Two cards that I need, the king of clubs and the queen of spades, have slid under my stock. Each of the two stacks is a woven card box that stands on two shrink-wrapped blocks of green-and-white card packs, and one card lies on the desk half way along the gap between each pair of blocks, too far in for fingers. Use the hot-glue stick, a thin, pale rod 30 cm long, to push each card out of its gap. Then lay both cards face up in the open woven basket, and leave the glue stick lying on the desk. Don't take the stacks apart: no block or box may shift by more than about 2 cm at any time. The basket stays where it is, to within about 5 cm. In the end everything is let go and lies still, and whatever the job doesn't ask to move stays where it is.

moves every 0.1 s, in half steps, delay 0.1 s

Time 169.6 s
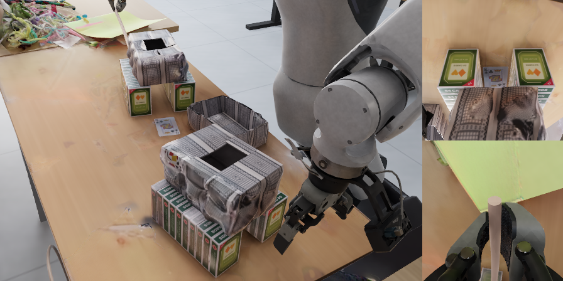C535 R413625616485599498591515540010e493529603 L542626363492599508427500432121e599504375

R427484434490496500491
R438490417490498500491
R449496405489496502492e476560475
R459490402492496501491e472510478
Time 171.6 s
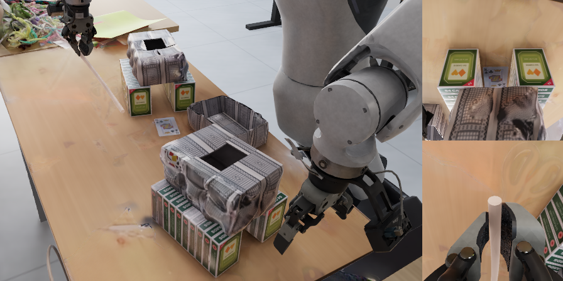C535 R417629515493600502580504560010e465523563 L542626363492599508427500432115e596504375

R562516377507488497492e481484399 L498520503500500497460
R560516388508486499492 L495542507498502499460
R558518394507488497492 L494560508498500499476
R552518405506490499492 L496568512501500496488
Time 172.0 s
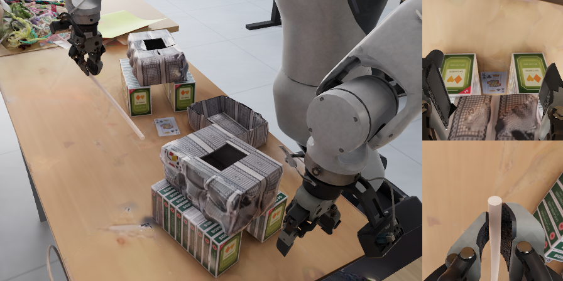C535 R426631495494600506576501565010e463522548 L540633364493600506427499432069e592507375

R546516417504492501492 L495570514
R547518426504492501492 L495566511
R548520429503494500492 L498562510
R547520437503494500492 L497544508
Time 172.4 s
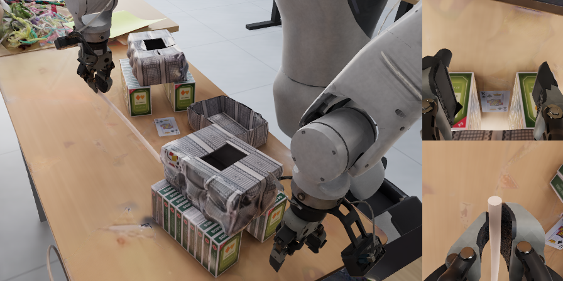C535 R436635478492599508573500569010e463524533 L539646366494600506427500432066e584514373

R541518446502494501492 L500528507
R531514463 L500512503
R521510478e502520487 L502506501
R509506491e498516499
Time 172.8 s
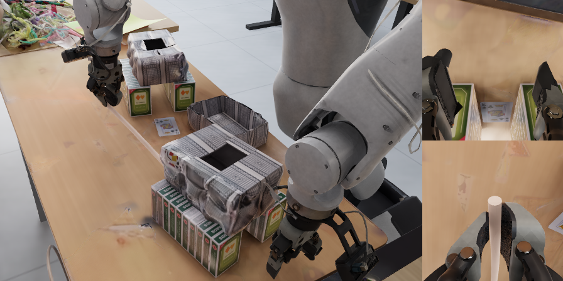C535 R441636471491599508571500570010e464525527 L539649366494600507427500432066e582517373

R507504497
R502502504
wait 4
R522508483506500502492
R541512466511500505492
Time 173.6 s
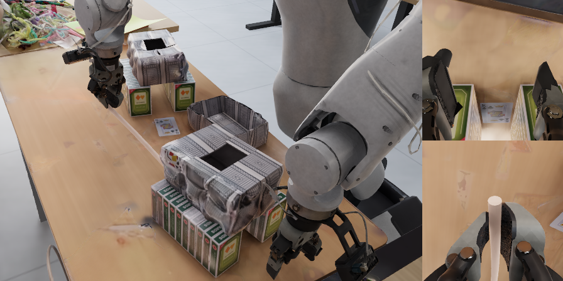C535 R442637471491599510572499569010e465528525 L539649366494600507427500432066e582517373

R543524460507498505492
R531532466e506544475
R530530468e504550483
R542524458
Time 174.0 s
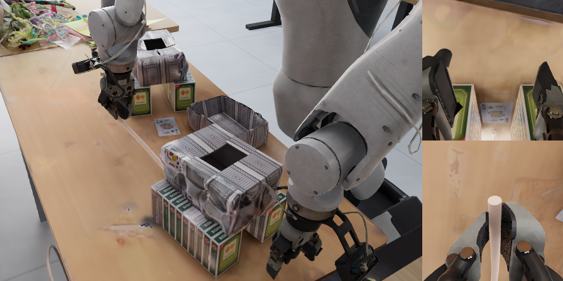C535 R450642463489598513571499570010e467532517 L539649366494600507427500432066e582517373

R544518455
R542516454
R542516454e513550478
R542516454e515558482
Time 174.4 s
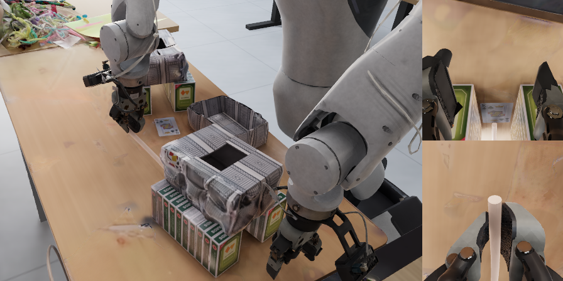C535 R457645455487598514571499570010e470539512 L539649366494600507427500432066e582517373

R548520456
R544518455
R542516454
R544516455e530550472
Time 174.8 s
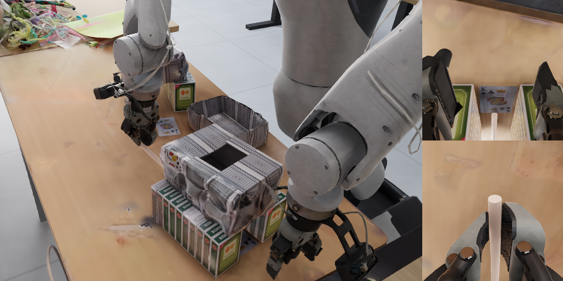C535 R466648445488598513571499570010e475548506 L539649366494600507427500432066e582517373

R544516455e533554474
R549520459
R531512473
R522510476
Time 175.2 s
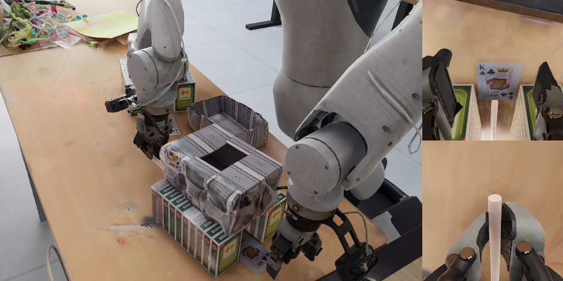C535 R473651439489599513571499570010e479554501 L539649366494600507427500432066e582517373

R519512477
R523514477e527528482
R516510484e519526491
R518510488
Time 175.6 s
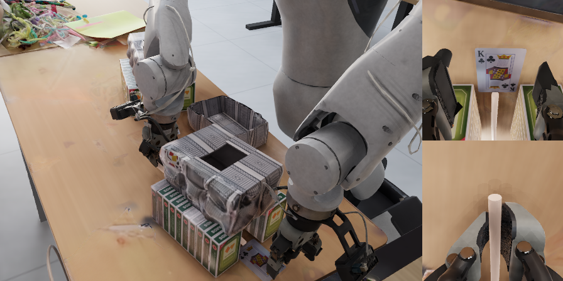C535 R476653435489599513571499570010e483557498 L539649366494600507427500432066e582517373

R512508489
R511506488
R510506490
R509506491
